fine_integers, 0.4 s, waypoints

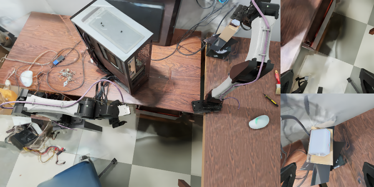R 388 -641 359, 53 -46 -71, -66 -75 -1, 89. L -35 82 164, 5 -56 -83, -99 -13 2, 89. Camera -192 -10 959, 32 -2 -95, -10 -99 -1
38758,-64147,35892,25051,-9560,10395,8891,-3506,8236,16369,20112,-17507,5968,8887

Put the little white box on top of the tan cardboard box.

38709,-64085,34982,25161,-9515,10011,8960,-3507,8235,16378,20096,-17494,5973,8920
